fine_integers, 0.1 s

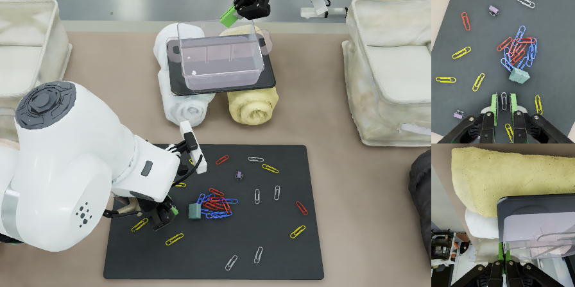R 678 -33 140, -11 63 -77, -99 -13 4, 3. L 339 75 18, 13 -31 -94, -92 -39 0, 21. Camera 1 0 701, 57 -1 -82, 0 -100 1
67786,-3265,13997,-19484,17401,7445,277,33885,7540,1795,24369,-16134,4246,2090

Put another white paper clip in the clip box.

67769,-3258,14005,-19480,17403,7453,1,33958,7480,1765,24366,-16141,4269,44
